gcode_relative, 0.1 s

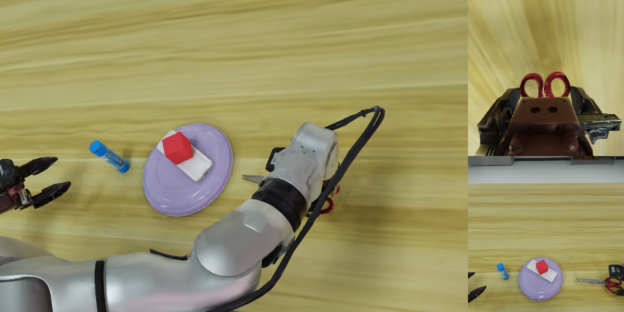R 258 -283 58, 6 23 -97, -97 24 0, 63. L 248 221 102, 70 -58 -41, 63 77 -1, 70. Camera 2 -504 733, 37 46 -81, 22 -89 -40

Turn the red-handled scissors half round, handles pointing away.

T1 G91 G1 X0.9 Y5.5 Z1.0 A-0.2 B0.1 C4.0 S22.1
T2 G91 G1 X0.0 Y0.0 Z0.0 A0.0 B0.0 C0.0 S70.3
